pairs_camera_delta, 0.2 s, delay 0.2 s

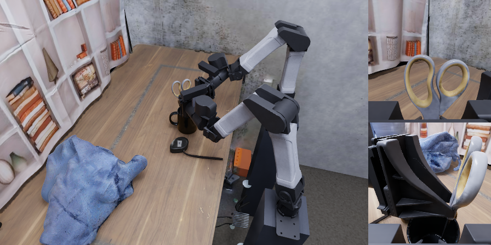R 46 -69 1095, -72 64 -28, -67 -51 55, 22. L -7 -85 1062, -43 -64 64, 90 -34 27, 24. Camera 807, 0 -73 -68

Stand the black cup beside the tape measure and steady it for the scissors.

R: grip=-1 | L: position x=+6 y=+21 z=+10 rotation rx=-1.8 ry=+1.5 rz=-1.6 grip=-24
